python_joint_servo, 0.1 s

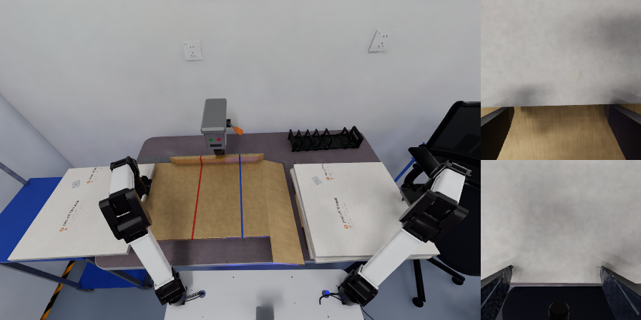R joints -49 125 115 -77 1 -140, 288 -629 87, 0 -3 -100, 100 2 0, 84. L joints 29 114 96 -69 -5 -63, 338 502 80, -2 10 -99, 100 4 -2, 87. Camera -119 55 863, 67 2 -75, 0 -100 -3
right.servo_j([-0.855, 2.182, 1.999, -1.341, 0.010, -2.437])
right.gripper.move(0.084)
left.servo_j([0.503, 1.994, 1.684, -1.204, -0.088, -1.108])
left.gripper.move(0.087)

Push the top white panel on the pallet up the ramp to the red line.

right.servo_j([-0.851, 2.195, 1.982, -1.327, 0.014, -2.435])
left.servo_j([0.586, 2.046, 1.768, -1.169, -0.181, -1.027])
left.gripper.move(0.088)
